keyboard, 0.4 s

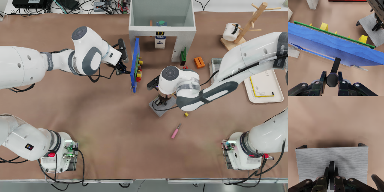R 110 971 331, 1 100 -2, 76 0 65, 10. L -117 833 471, 38 92 7, 23 -1 -97, 23. Camera 1043, -1 94 35, 100 1 0

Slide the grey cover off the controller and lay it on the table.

R> f9 x10 L> x23
